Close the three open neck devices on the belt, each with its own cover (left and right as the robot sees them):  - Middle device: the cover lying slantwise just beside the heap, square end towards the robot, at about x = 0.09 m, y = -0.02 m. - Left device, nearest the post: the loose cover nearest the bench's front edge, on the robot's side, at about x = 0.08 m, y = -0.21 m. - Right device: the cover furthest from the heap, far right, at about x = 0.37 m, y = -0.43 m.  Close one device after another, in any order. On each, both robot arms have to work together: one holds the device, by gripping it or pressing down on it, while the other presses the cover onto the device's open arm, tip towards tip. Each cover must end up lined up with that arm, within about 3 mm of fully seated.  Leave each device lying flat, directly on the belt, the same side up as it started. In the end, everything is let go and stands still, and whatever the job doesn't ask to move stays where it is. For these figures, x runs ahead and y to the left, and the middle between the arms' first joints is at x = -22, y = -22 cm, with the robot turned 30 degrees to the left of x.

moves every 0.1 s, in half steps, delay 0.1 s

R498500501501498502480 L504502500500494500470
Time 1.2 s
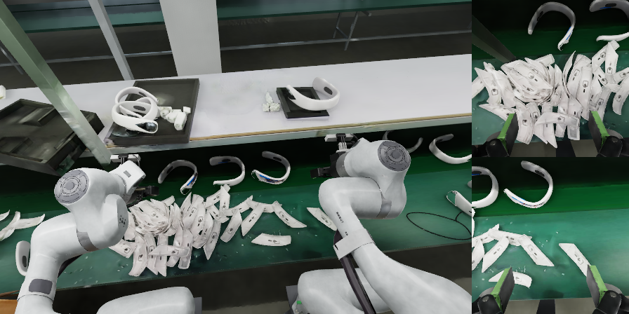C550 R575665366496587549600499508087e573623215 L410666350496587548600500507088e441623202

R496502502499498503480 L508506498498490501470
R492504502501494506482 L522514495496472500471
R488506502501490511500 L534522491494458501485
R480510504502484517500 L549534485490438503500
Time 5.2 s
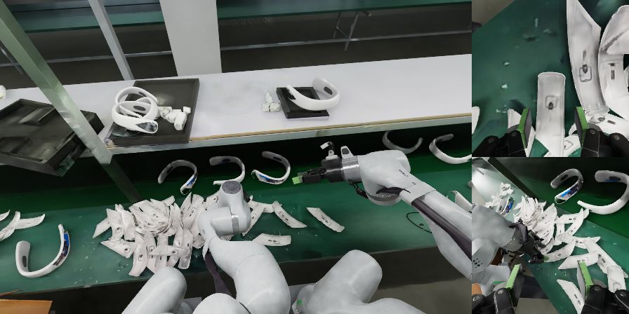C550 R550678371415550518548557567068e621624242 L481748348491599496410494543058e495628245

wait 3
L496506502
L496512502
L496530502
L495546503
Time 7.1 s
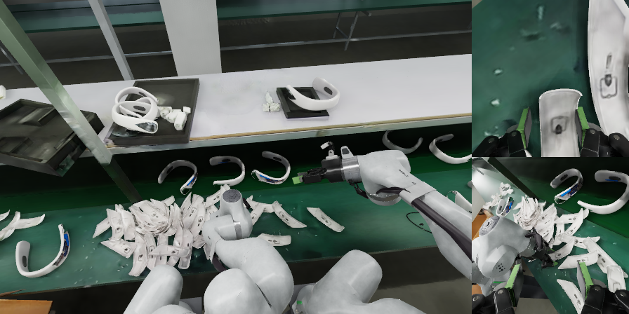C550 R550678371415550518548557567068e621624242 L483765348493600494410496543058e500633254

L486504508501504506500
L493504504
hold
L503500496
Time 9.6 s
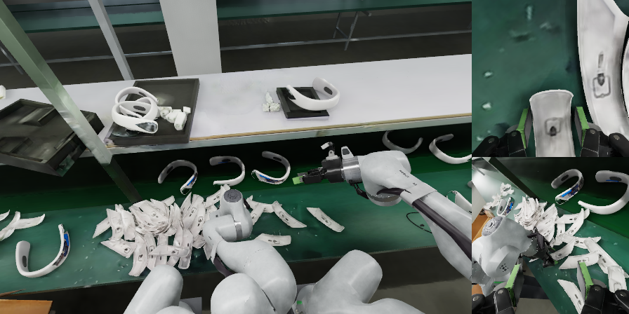C550 R550677371415549518548557567068e621624242 L481765348490599495411493545058e502636253

hold
hold
L499500503503500501460
L499500503503500501460
L499500503503500501460
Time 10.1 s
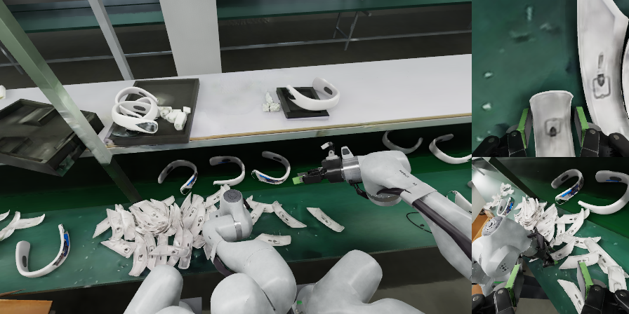C550 R550677371415549518548557567068e621624242 L481765348490599495411493545051e502636253

L499500503500500500460
L501500502500500500460
L500500500500500500460
hold
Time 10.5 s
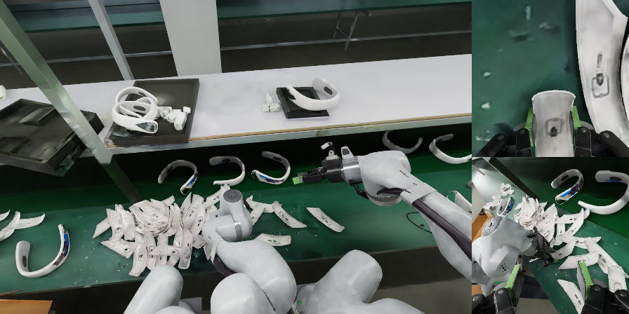C550 R550677371415549519548557567068e621624242 L481765349490599495411493545043e501635253

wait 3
L500490500
L501480502
L500450500
L501424497
R494504501502496504500 L514400497500500487490
R488506502504492507500 L530386500501496472490
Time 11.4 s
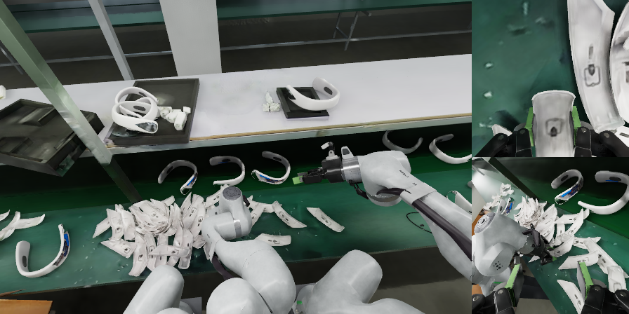C550 R550678371415549519548557567068e621624242 L481758351491600498411493545043e500633251

R480508504505484513500 L546392505507496453490
R472510506509478520500 L558402510508496439490
R464508508510472524500 L570414513513498427490
R463504511511470528500 L577422518518498423490
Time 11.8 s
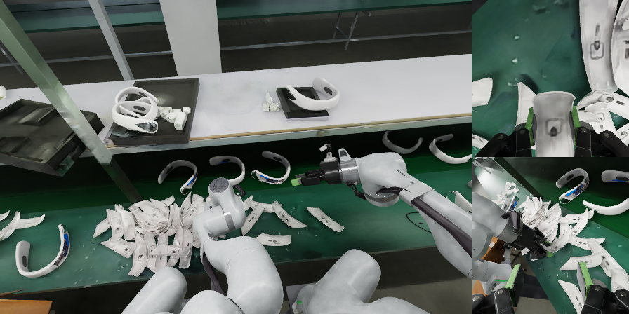C550 R547681370412545514540558571068e625626246 L489740354518598505410514542043e488621247

R465498514511470528500 L580422523524500422490
R466494513509470529500 L581420525528502424490
R468490512510470531500 L582416527531504427490
R471490513510470531500 L581412529535504429490
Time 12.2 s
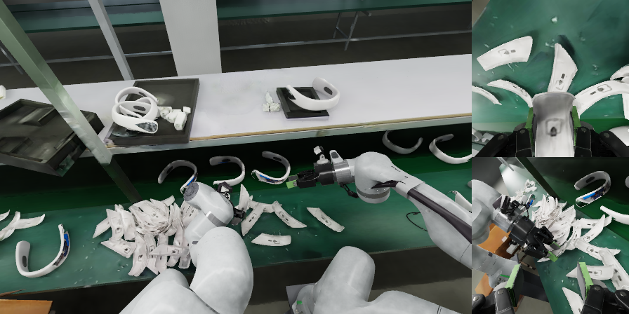C550 R542684371407536505526558577068e632630255 L498730358550585516419539545043e477611248

R471490513510470531500 L582406527538508430490
R472490515511470533500 L582400527541510428490
R472490515511470533500 L580394527544514429490
R473492517512470532500 L576392528545516431490
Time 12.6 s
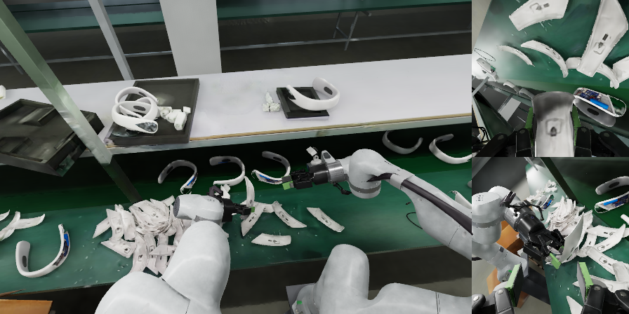C550 R537686371403524492508557582068e638635267 L509719361576558528437555555043e468605252

R475492518511472530500 L573388527546520433490
R478492518511472530500 L570386529546520433490
R484492517510476527500 L557396531541518442490
R489494517510480522500 L547406534535514447490
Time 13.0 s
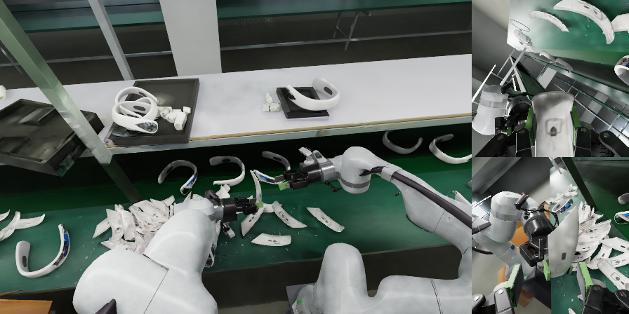C550 R531687371403511479488554584068e642642280 L519705361593523528464558573043e457600264

R497494515508486516500 L537424535527510461490
R505494513507490510500 L530438527519508472490
R510494510506492506500 L522450520513508482490
R514496509506494503500 L517460511510508490490
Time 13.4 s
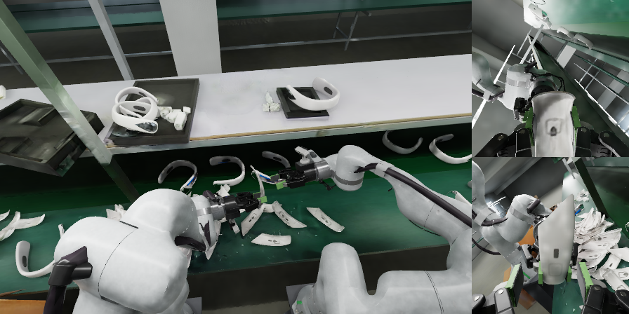C550 R529686372403506475481552583068e644646286 L522700364596508528473556578043e446598275

R514498509506494503500 L515468508511508494490
R512498510505496502500 L512472505510508497490
R509500509505496502500 L512472505510508497490
R506500506 L510472506510508497490
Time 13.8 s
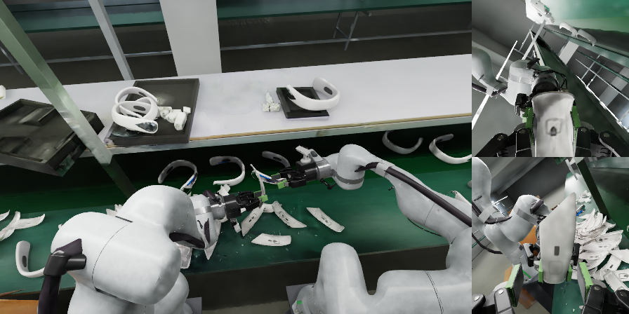C550 R530686372404505474480551584068e644647286 L523699365596505528474556579043e443598278

L508476507508506498490
L505486504504504500490
L503494501
hold
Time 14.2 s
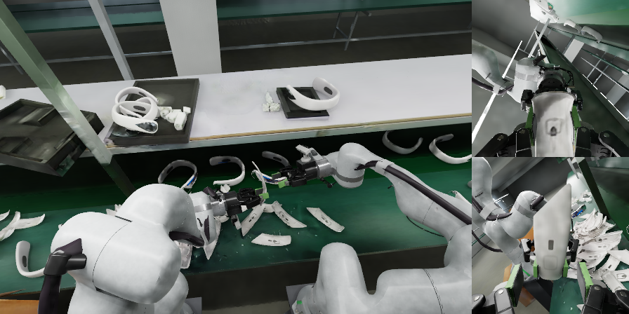C550 R531686373404505473479550584068e644647288 L524695366597503525477554581043e443598278

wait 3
R494500497
R488502495499502498500
R472502490497504495500
R454504486494506494500
R440504485493508490500
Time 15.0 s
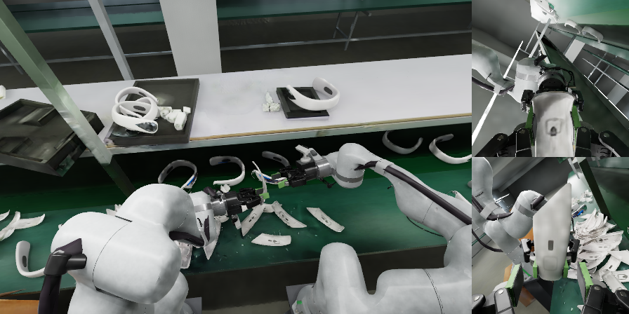C550 R529686372404505472478549584068e644647288 L524695366597503525478553581043e443598278

R430504483490510490500
R441502486490510490500
R452500491489510492500
R470500498490510494500
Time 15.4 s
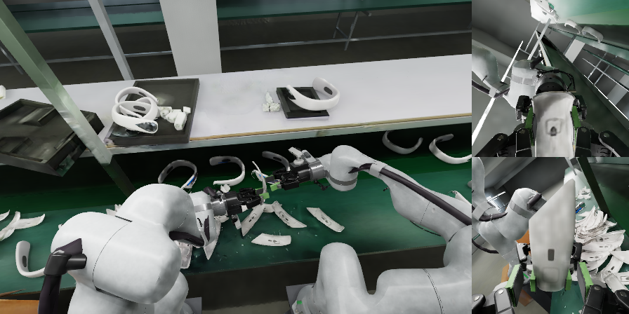C550 R522687370404509473481550584068e644647288 L524695366597503525478553581043e443598278

R479500502489508497500
R484498504489508497500
R487498505489508497500
R487498505490508498500
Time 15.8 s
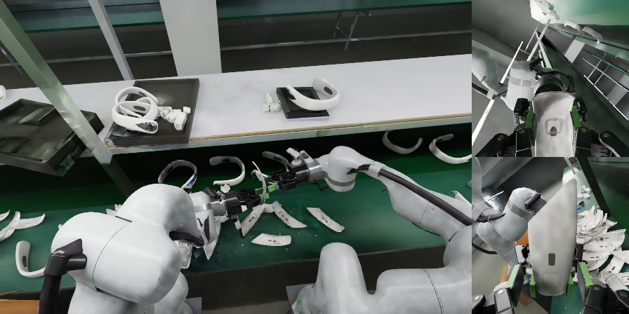C550 R521687369404509474482551584068e643646288 L524695365597503525477553581043e443598278

R487498505492508498500
R488500502494506497500
R493502499495504496500
R497506499
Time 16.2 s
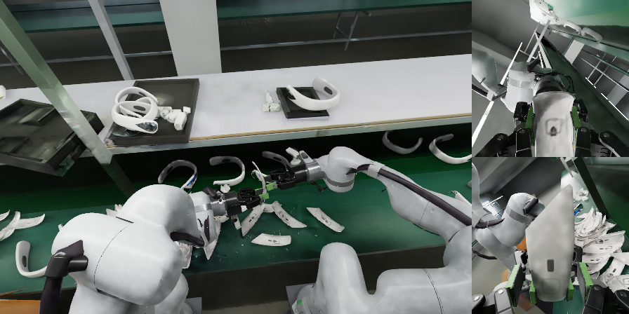C550 R519686370403508476484553583068e643646288 L524696365597504525477553582043e444598277

R502508499
R504508500
R504504500
R504500500
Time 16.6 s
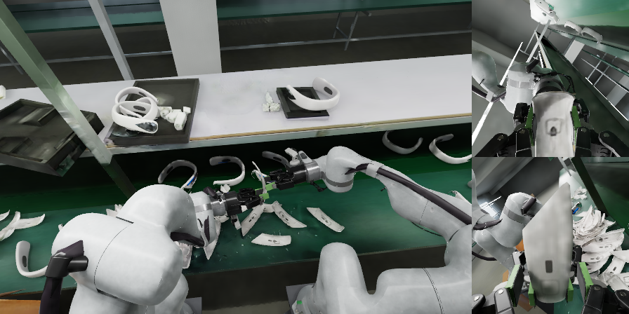C550 R519687370403510477486555582068e642644288 L524695365597504525477554581043e444598277

R504498500
R504498498
R504498498
hold
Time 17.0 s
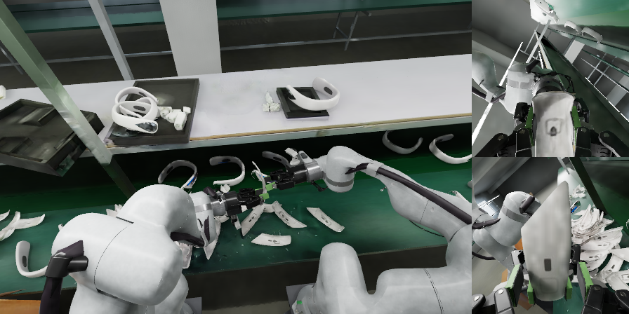C550 R519687370403510477486555583068e642643288 L524695365597504525477554581043e444598277

hold
R498498496
R499498498
hold
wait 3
